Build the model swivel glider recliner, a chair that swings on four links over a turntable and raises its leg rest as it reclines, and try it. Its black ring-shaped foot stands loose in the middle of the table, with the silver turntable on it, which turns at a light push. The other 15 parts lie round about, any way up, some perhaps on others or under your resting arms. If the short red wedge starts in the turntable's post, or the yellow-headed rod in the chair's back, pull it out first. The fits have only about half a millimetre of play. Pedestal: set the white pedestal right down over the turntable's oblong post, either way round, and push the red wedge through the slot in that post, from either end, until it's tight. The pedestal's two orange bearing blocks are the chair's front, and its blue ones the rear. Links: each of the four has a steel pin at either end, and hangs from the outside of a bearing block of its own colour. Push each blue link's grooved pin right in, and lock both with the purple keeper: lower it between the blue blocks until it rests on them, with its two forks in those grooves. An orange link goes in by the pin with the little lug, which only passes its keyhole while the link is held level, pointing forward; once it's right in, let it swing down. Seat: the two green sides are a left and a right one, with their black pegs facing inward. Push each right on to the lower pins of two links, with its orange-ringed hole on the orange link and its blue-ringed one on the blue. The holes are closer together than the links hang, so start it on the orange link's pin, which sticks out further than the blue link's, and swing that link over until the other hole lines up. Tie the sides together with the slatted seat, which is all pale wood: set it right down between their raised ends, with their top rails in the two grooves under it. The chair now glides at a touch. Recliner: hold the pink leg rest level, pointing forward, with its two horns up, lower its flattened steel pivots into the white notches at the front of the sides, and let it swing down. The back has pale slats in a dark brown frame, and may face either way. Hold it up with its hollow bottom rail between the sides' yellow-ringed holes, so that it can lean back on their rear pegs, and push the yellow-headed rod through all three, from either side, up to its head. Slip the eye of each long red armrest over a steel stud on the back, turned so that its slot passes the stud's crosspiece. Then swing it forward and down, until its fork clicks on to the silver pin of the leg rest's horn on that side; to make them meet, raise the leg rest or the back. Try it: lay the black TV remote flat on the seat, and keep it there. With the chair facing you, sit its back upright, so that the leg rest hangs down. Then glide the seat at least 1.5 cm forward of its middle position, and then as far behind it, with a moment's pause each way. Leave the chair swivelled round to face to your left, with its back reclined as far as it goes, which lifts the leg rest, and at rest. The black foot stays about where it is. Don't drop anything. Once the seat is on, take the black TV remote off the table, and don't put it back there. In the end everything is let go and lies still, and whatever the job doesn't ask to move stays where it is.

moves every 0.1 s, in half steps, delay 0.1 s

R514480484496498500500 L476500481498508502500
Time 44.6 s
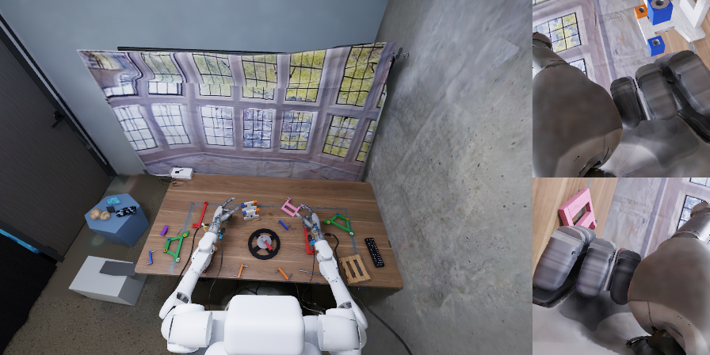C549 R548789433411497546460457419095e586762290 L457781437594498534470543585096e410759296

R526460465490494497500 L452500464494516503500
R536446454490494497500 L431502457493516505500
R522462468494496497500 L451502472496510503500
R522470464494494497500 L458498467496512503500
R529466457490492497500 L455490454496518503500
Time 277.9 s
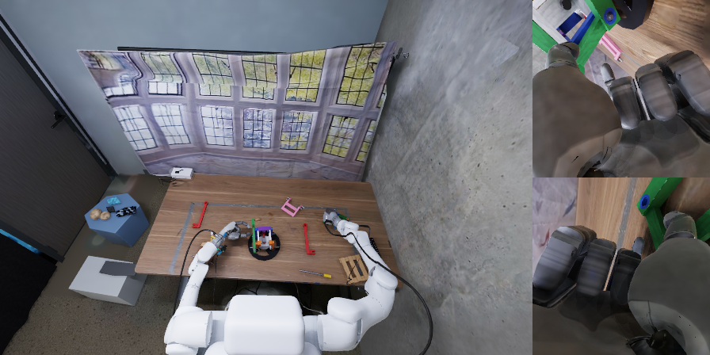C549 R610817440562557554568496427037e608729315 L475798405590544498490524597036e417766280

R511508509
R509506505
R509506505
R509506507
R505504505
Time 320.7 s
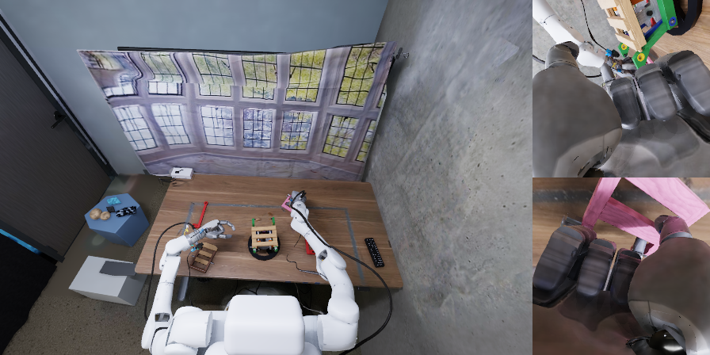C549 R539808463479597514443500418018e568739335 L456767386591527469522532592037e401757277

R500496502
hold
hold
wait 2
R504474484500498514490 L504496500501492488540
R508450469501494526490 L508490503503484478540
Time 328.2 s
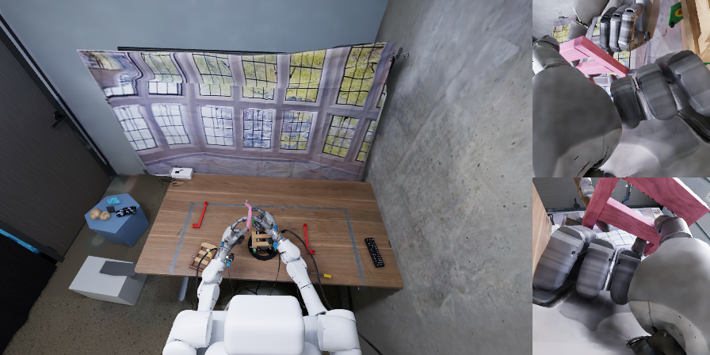C549 R480747402411454497523460411017e561770282 L476756391593471523492544590077e435767250

L512496501
L506498501
L504498500500500500460
L502498500500500500460
L502500498500500500460
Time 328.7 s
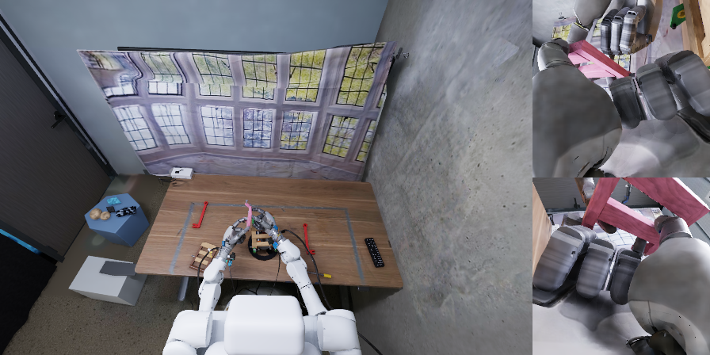C549 R480747402411454497523460411017e561770282 L478756392593471523492544590059e436767251

L502500498500500500460
L502500498500500500460
R500502500500500498522
R500502500500500498522
R500500500500500500517
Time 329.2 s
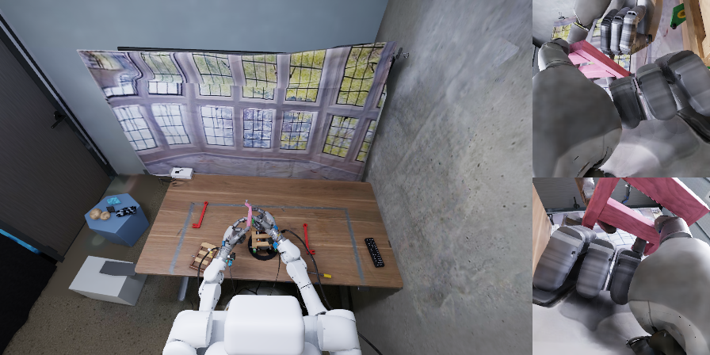C549 R480747403411454497523460411032e562770282 L478755391593471522492543590059e436767251

hold
hold
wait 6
R526514499
R554528500
R550528504
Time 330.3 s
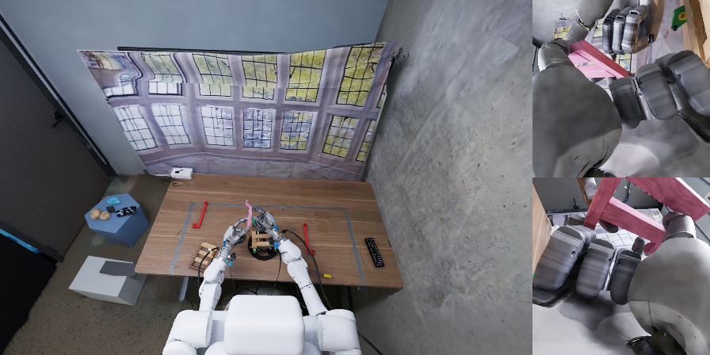C549 R482748402411454496525461411034e563770282 L478756391593471523492544590059e436767250

R556526501505500491500
R564518487514496484500
R560506485521496476500
R539492478525492473500
R525482473528490471500
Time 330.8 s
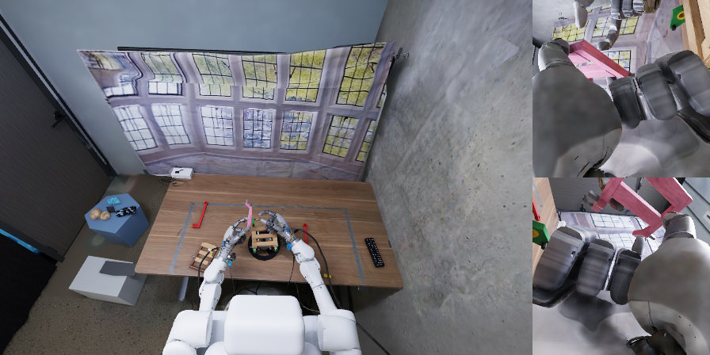C549 R494751398407466487525468409034e573768281 L478756391593471523492544590059e436767250

R527480475528492471500
R525488475528490471500
R523492473528490471500
R523498475530492471500
R523500473529490473500
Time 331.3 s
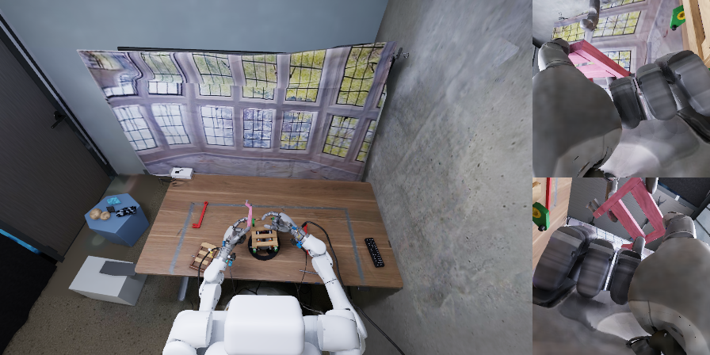C549 R499749390404495472528484405034e585764284 L478756391593471523492544590059e436767251

R523504475527490473500 L521498509507508513490
R523504477528492471500 L541496515511514527490
R523504475528490471500 L552492520514518534490
R523504473527490473500 L552490520516520534490
R523506475527490473500 L550494520516520534490
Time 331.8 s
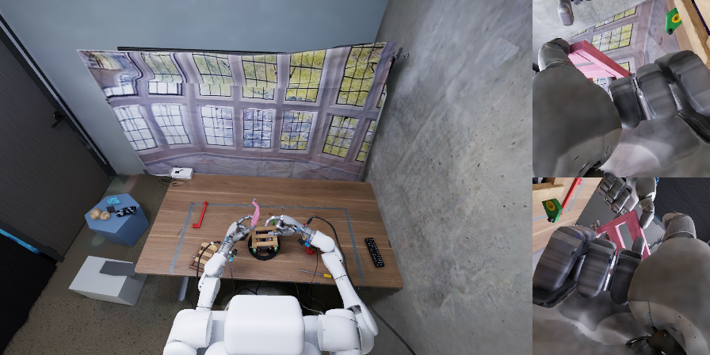C549 R503750382410526465536499407034e593759286 L485756394598486513493536593059e431768258

R521506472530490471500 L546498522516518536490
R521508472530490471500 L538502519516516536490
R521508472529490473500 L532504518514514536490
R519512472527490473500 L527514507514512538490
R519512472527490473500 L524520499514512538490
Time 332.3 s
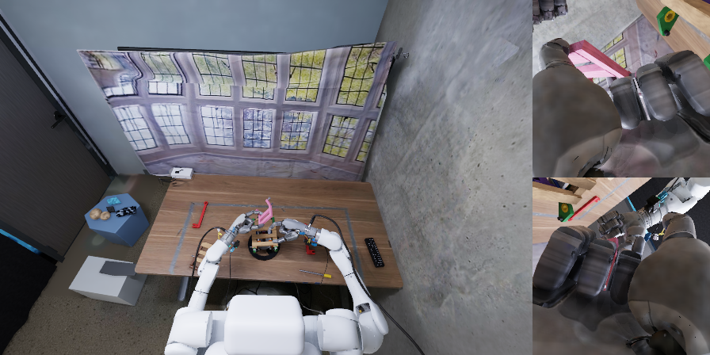C549 R508754373425558467548512413034e602753286 L495758398598519499497522598059e421767271

R520518470527490473500 L523528477512514538490
R520524470527490473500 L523534462512512538490
R517522478521492478500 L521538446510510537490
R512516485516494486500 L518540436506508535490
R507510491511496491500 L513532445503506525490
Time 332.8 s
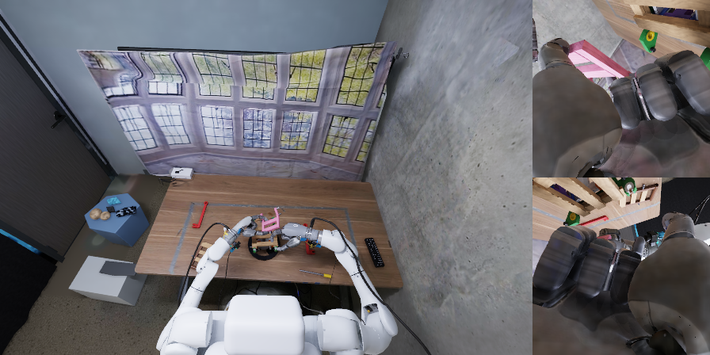C549 R512759367441576474557517420034e606748286 L500765391588547494500513599059e413764273

R504504497 L505530442505504527490e459478473
L498532435506502533490e452470466
L499524443503504525490
R504508497505500495500 L489520442503502527490
R509516491511498489500 L477520437504498535490
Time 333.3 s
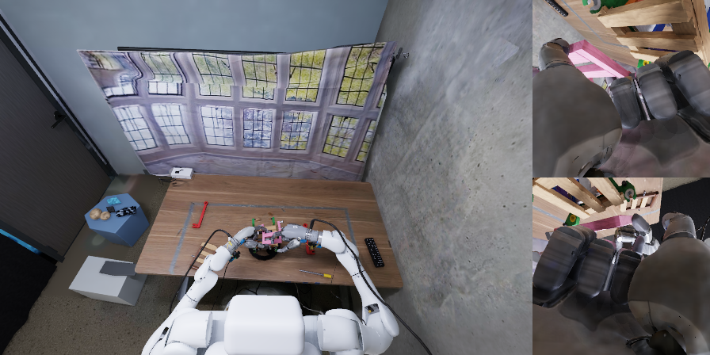C549 R513761365445580477560518422034e607748285 L499772377573568495499509600059e403758265

R505510491509496493500 L486512450503498525490
R505508491507496495500 L485512454504498521490
R505510491507498493500 L479516457503496523490
R505512491507498493500 L482514451503498523490
R503506494507498495500 L490512465502500514490
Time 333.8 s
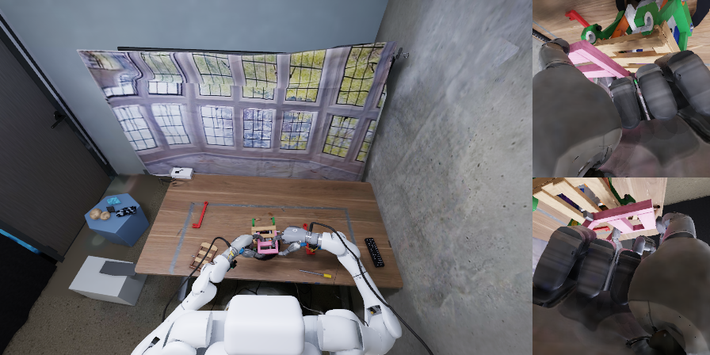C549 R514763363451585480563519425034e608746284 L494774367558581500495504600059e397753259

R504506497505498495500 L497518475499500508490
R504506497504498497500 L496522485499498506490
R504506497504498497500 L497522490
R502506496 L499518490500500504490
R502504498504500497500 L499518492
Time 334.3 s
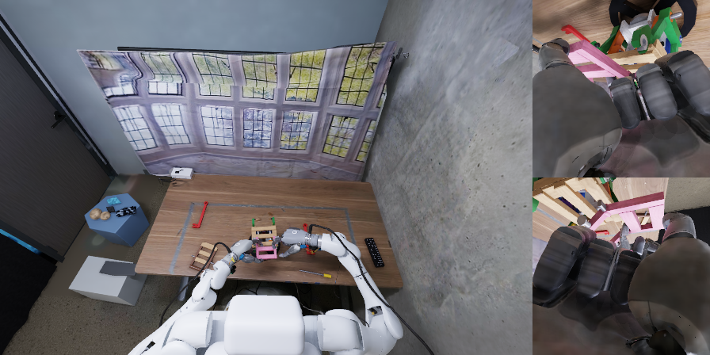C549 R515765362455587483565519427034e609746283 L493778363553585501494503600059e395750256

R502504496 L497518494500500504490
R502502496504500498500 L497518494
R502504498502498498500 L497516494502500504490
L499510494
L500506496
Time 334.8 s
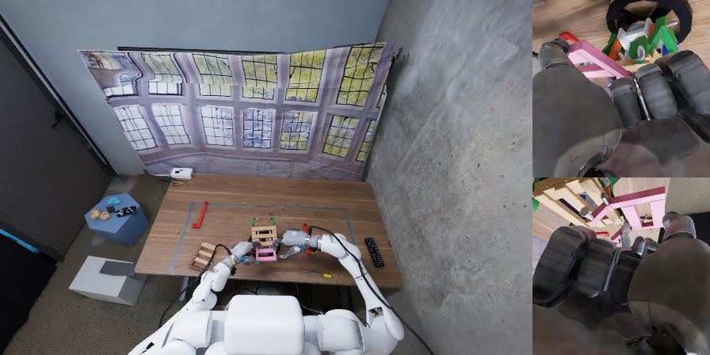C549 R515766361457589485566520428034e609746282 L492781362551586501494502600059e394750255

hold
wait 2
L498508498502496500490
L500516496504494502490
L503516492
L503510494
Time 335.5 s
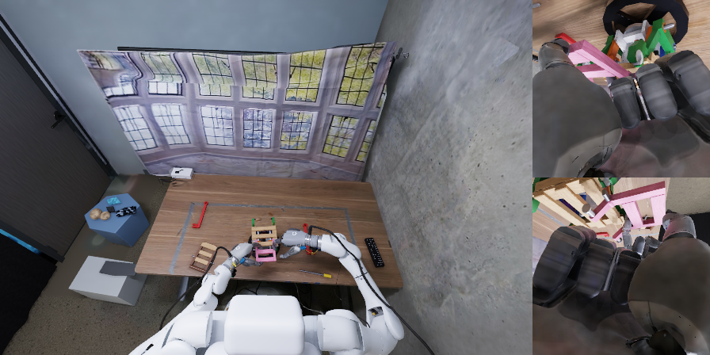C549 R515766361457589484567520428034e609746283 L492783361549587504492500600059e395749254

L500506500
L500508500
L500506498
L500506498
L500506500
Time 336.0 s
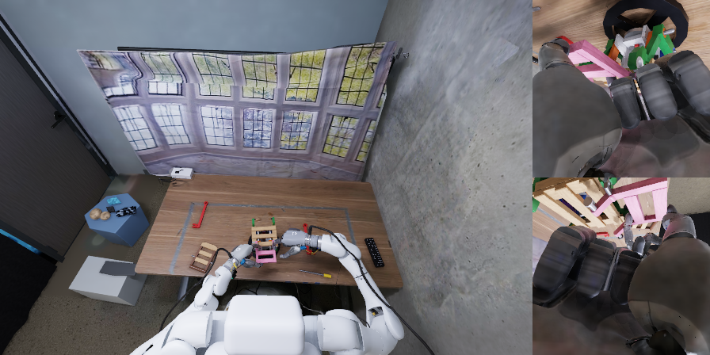C549 R515766361457589485567520428034e609746283 L492784361549587504491501600059e395749253

L500510500
L502512500
L502512498
L500506500
hold
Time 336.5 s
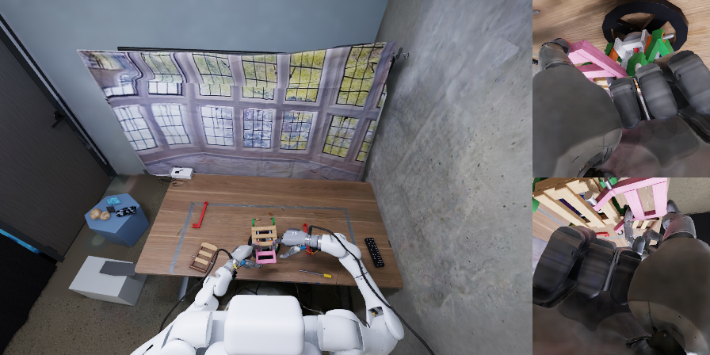C549 R515766361457589485567520428034e609746283 L492787361549587504491501600059e395750253

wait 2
L502506500
L502512500
L500516500
L500510500
L500506500
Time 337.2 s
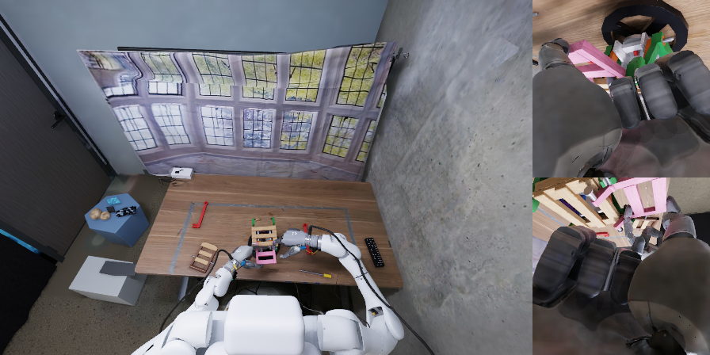C549 R515766361457589484567520428034e609746283 L493789361550587504491500600059e395750253

L500504500
L500504500
L500504500
L498504500
L498504500
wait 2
L498502500500500500521
L498502500500500500521
L503486492500500500519
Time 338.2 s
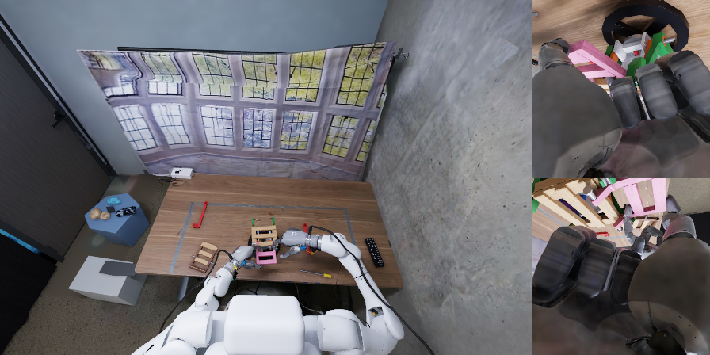C549 R515766361457589484567520428034e609746283 L493789361550587504491500600065e395750252

L508464487
L511452479
L509450475
L506470483
L503486492
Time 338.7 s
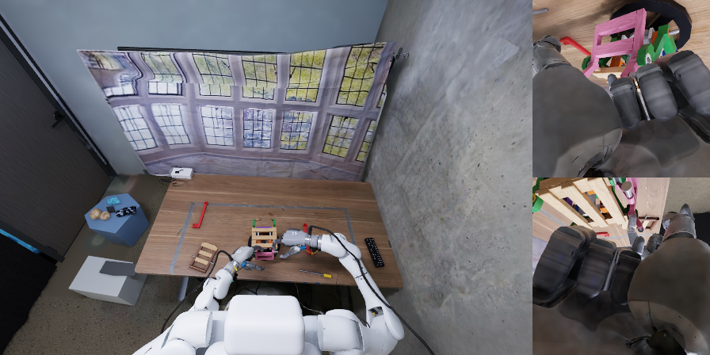C549 R515766361457589484567520428034e609746283 L494782357550587504491501600075e395749251

L500494498
L500494498
L502494498
L502494498
L502496500
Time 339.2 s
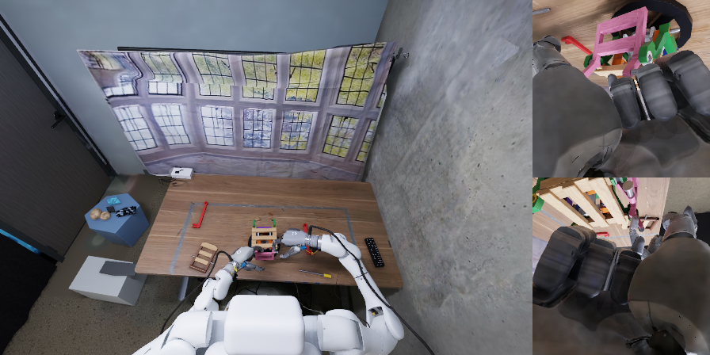C549 R515766361457589484567520428034e609745283 L494782356550587504491501600075e395748250

hold
hold
R518514518499508494540
R538528539497516488540
R536526537497516490521
R536526537497516490500
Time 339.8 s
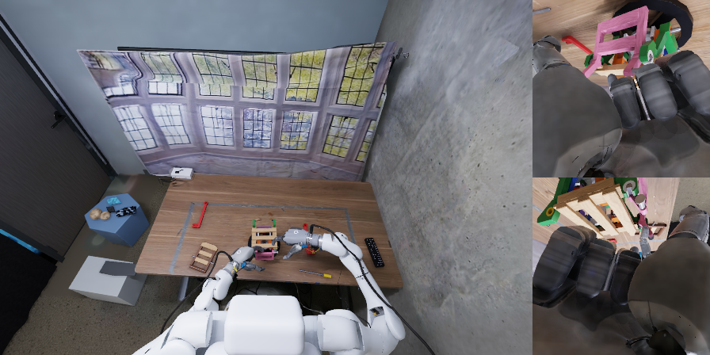C549 R519769365460591486563516424071e610745283 L494781356550587504491501600075e395748250

R541530543497518488500
R548534550496520485500
R534522534497514490500
R534522534497514490500
R541528541497518488500
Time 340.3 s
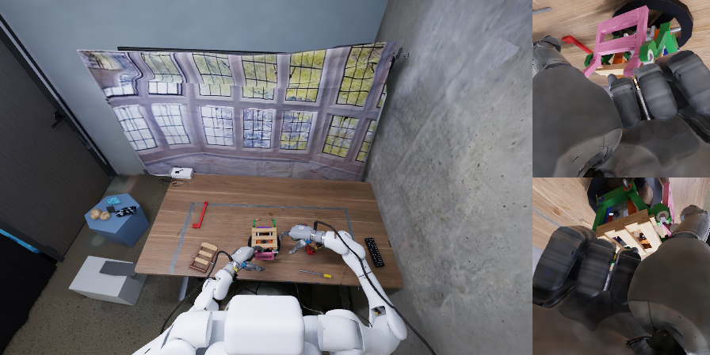C549 R529776375468594489552508415073e611743283 L494781356550587504491500600075e395748250

R551534548498520486500
R534522532497514492500
R535520530497514492500
R544526535497518488500
R555532543496522485500
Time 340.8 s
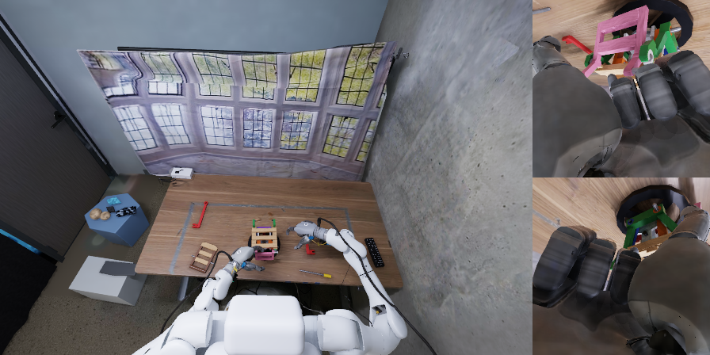C549 R540783385476597491539501408073e611743284 L494781356550587504491500600075e395748250

R537520529497514492500
R539518527497514492500
R551524532495518489500
R562528538495522487500
R541518525497516492500
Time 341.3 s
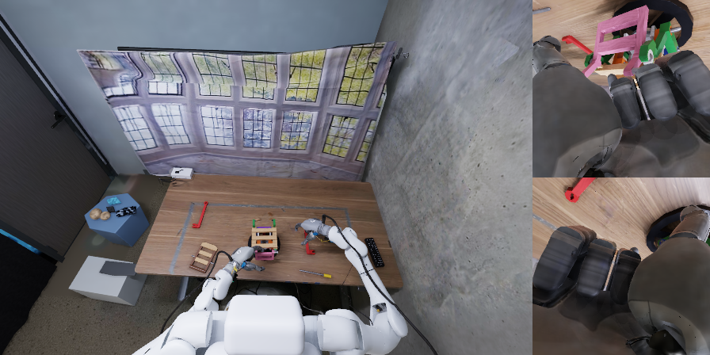C549 R552789393484598491524495403073e612742285 L494781356550587504491500600075e395748250

R542516523497516492500
R553520526495520489500
R565524530495522487500
R544516521497516492500
R546514518497516494500
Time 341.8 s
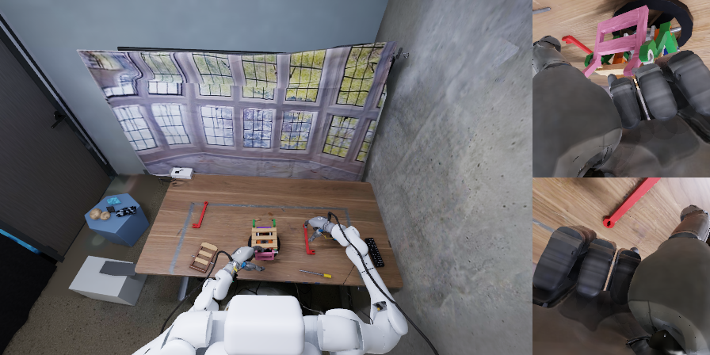C549 R563793399490599490510491401073e612741286 L494781356550587504491500600075e395748250

R556516521495520491500
R572520525495524487500
R544512517497516492500
R545512513497516494500e493506505
R557514515495522491500
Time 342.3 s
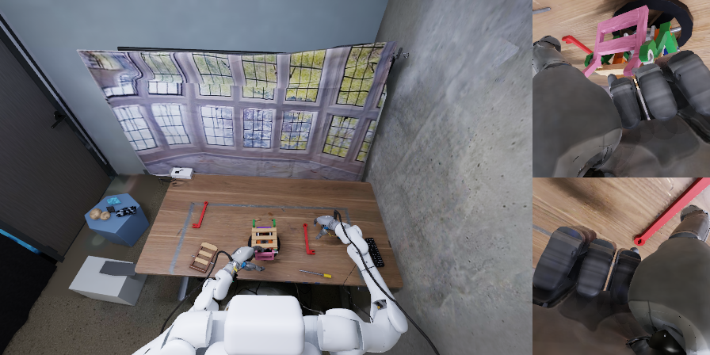C549 R575797404495599489494488401073e612741288 L494781356550587504491500600075e395748250

R570516518495526491500
R569512516497526492500
R569514510495526491500
R566514508495526491500
R568512506495526491500
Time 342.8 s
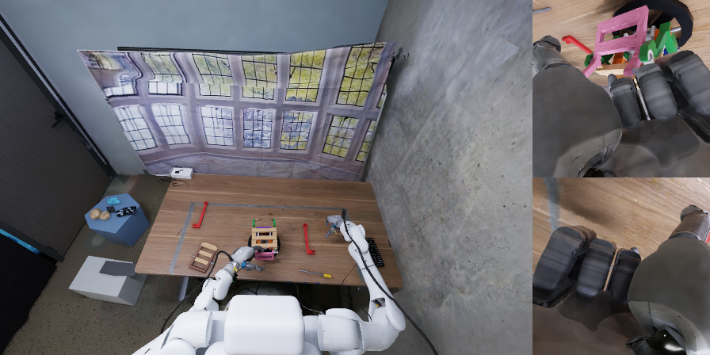C549 R593800407501599485472486405073e611742289 L494781356550587504491500600075e395748250

R568510504495528491500
R566510502497526494500
R564508500497526494500
R569508496497528492500
R559506497497526494500
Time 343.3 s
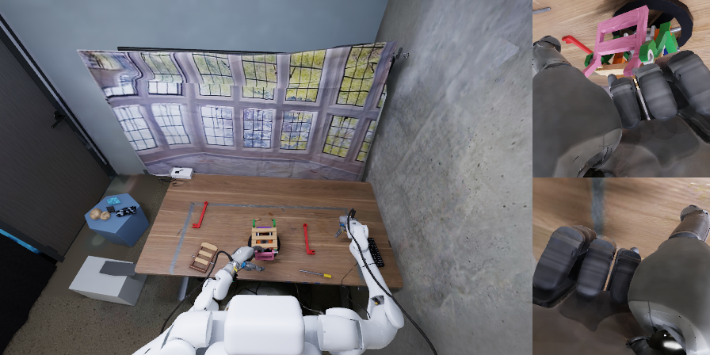C549 R612802407505598481447486416073e611742291 L494781356550587504491500600075e395748250

R558508491497526494500
R566506488497530494500
R556504489497526496500
R554502486498526496500
R561502481499530494500
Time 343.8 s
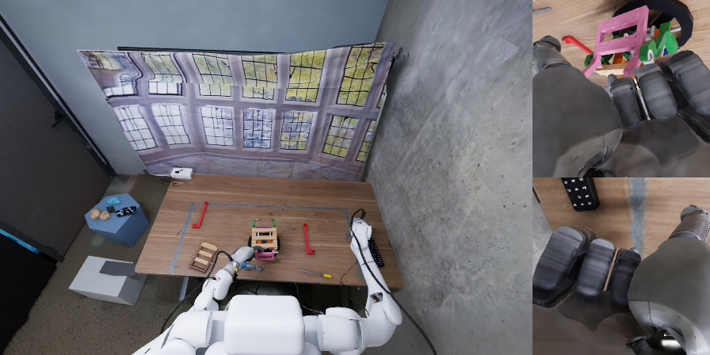C549 R626803405505597478430487429073e610742294 L494781356550587504491500600075e395748250

R551504482499526494500
R547502479499528494500e503490512
R555500474499532494500e504488515
R547500479497524494500
R545498477499526494500
